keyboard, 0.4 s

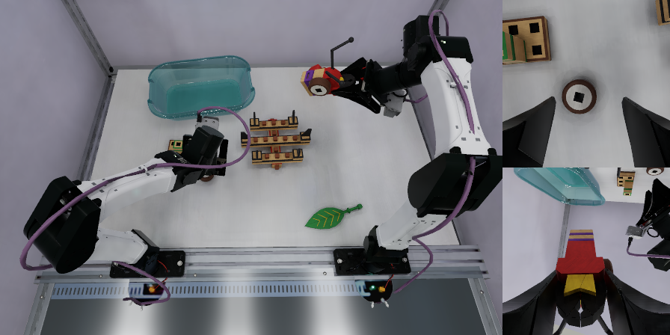R 210 558 531, -62 72 32, -27 19 -94, 44. L -136 787 447, 5 70 71, 99 5 -12, 72. Camera 872, -1 88 48, 100 1 0

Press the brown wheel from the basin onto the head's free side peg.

R> x14 L> d2 r1 w12 k14 j3
